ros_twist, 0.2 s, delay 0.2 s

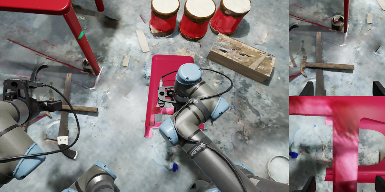R 386 -149 264, -11 1 -99, 99 -4 -11, 88. L 374 356 431, 48 -1 -87, -2 -100 0, 88. Camera 150 -4 1080, 36 0 -93, 0 -100 0

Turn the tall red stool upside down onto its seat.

right_twist: {linear: {x: 0.000, y: -0.002, z: -0.011}, angular: {x: 0.00, y: 0.00, z: 0.00}}
right_gripper: {position: 0.088}
left_twist: {linear: {x: 0.000, y: 0.000, z: 0.000}, angular: {x: 0.00, y: 0.00, z: 0.00}}
left_gripper: {position: 0.088}
